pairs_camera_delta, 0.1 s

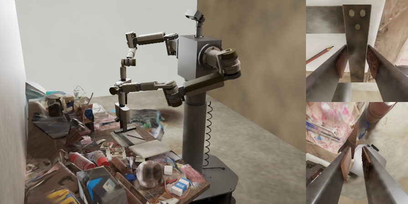R -207 7 2186, 0 94 34, 50 -30 81, 20. L -194 182 2001, 2 93 38, -52 -31 80, 33. Camera 893, 0 -94 -34

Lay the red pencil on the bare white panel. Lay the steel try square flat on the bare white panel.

R: position x=+0 y=+0 z=+0 rotation rx=+0.0 ry=+0.1 rz=+0.0 grip=-1 | L: position x=+0 y=+0 z=+0 rotation rx=+0.0 ry=+0.1 rz=+0.0 grip=-33
